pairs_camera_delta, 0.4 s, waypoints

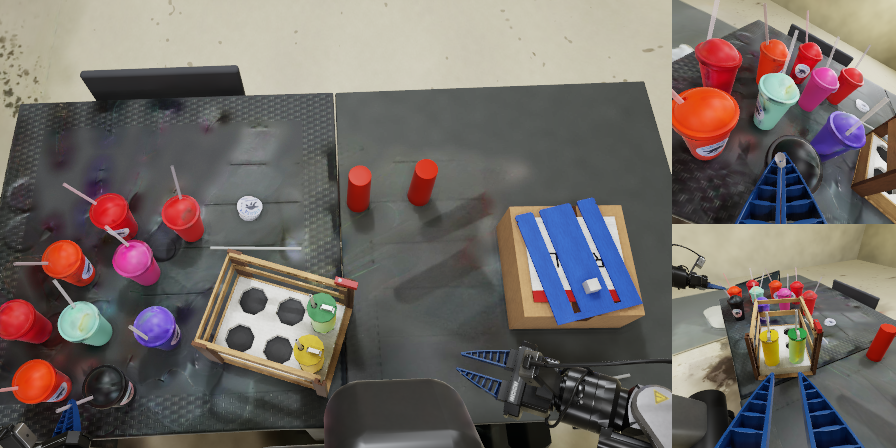R 219 235 976, -88 -18 45, 36 -86 36, 23. L -495 343 1090, -13 -67 73, 87 -43 -24, 0. Camera 1308, -1 -38 -92

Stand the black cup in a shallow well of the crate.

R: rotation rx=+0.0 ry=+0.0 rz=+0.1 grip=+1 | L: position x=+10 y=-28 z=-51 rotation rx=-0.1 ry=+2.0 rz=+4.5 grip=-1
